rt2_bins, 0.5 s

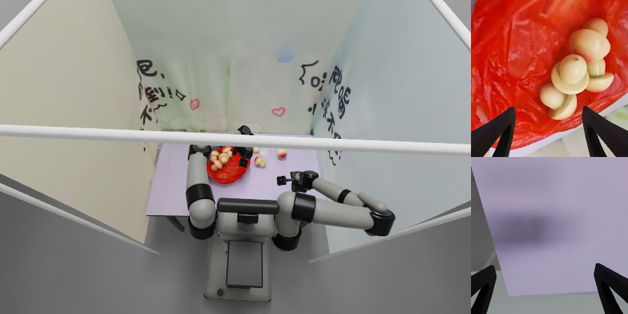R 256 -267 153, 0 0 -100, 100 -1 0, 88. L 458 44 130, 7 43 -90, 3 90 43, 61. Camera -198 27 1230, 50 2 -86, 5 -100 0

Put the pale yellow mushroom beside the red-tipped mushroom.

0 128 126 128 128 127 128 3 129 150 115 141 137 103 77
